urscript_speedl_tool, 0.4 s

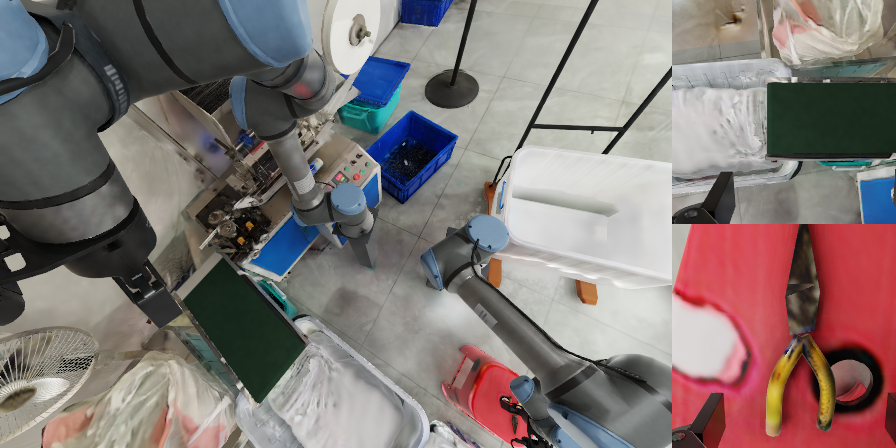R 485 1302 -303, 0 100 0, -97 0 24, 88. L -318 298 37, -37 87 -32, -75 -7 66, 87. Camera 1658, -18 91 38, 98 19 0

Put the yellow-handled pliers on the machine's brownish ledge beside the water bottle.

speedl(in_tool([-0.001, 0.001, 0.000, 0.00, 0.00, 0.00]), a=5) # right
rq_move(7) # right
speedl(in_tool([0.000, 0.000, 0.000, 0.00, 0.00, 0.00]), a=5) # left
rq_move(1) # left
